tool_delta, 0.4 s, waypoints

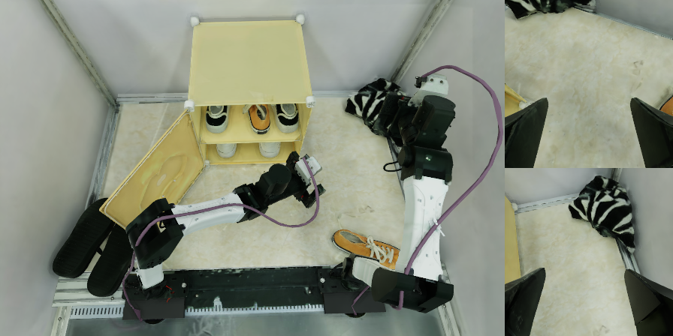R 386 622 485, 21 37 91, 97 1 -23, 85. L 183 791 386, 85 21 49, 49 2 -87, 85. Camera 996, 0 88 47, 100 0 0

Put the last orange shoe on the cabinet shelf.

R500500500500500500501 L442618536433490519501
